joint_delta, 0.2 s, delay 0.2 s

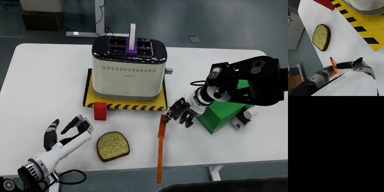R joints 104 -4 -29 76 23 -14 -38, 393 18 69, -19 75 -63, 51 -48 -72, 3, tips 15 137 180, 21 163 202, 3 129 154, -17 138 147, -37 148 142. L joints 9 62 -59 -105 -119 10 29, 376 295 123, 97 13 -18, 14 -99 2, 51, tips -29 95 198, -32 179 206, -4 124 152, 14 136 145, 32 148 139. Camera -3 196 690, 62 -16 -77, -11 -99 12

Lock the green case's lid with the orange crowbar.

R518501492503509503504497l500500500 L500500500500500500500505t500501500i500499500
